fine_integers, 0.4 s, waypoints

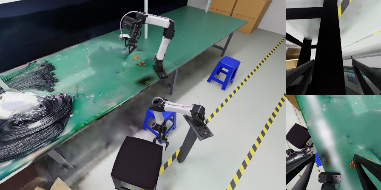R 275 -348 314, 44 2 -90, 0 -100 -2, 90. L 205 230 -373, 36 59 -72, -81 59 8, 90. Camera 520 689 895, -23 -65 -73, -94 34 -1
27544,-34811,31423,-30409,18,-7117,8960,20483,23026,-37302,-10759,21993,5231,8960

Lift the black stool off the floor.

27544,-34811,31426,-30409,19,-7118,8960,22787,24662,-41957,-10985,22286,4671,8960
